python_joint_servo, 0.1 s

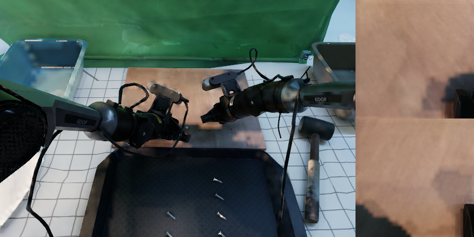R joints 25 124 -78 0 11 0, 482 -81 20, 54 23 -81, 41 -91 1, 0. L joints -31 118 -63 0 -7 1, 433 41 28, 62 -36 -70, -51 -86 -1, 6. Camera 0 47 531, 67 -3 -74, -1 -100 3
right.servo_j([0.428, 2.160, -1.363, 0.007, 0.192, -0.002])
right.gripper.move(0.000)
left.servo_j([-0.544, 2.059, -1.092, -0.006, -0.131, 0.011])
left.gripper.move(0.006)

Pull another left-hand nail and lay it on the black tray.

right.servo_j([0.428, 2.192, -1.298, 0.012, 0.106, -0.009])
left.servo_j([-0.542, 2.050, -1.112, 0.001, -0.104, 0.005])
left.gripper.move(0.000)
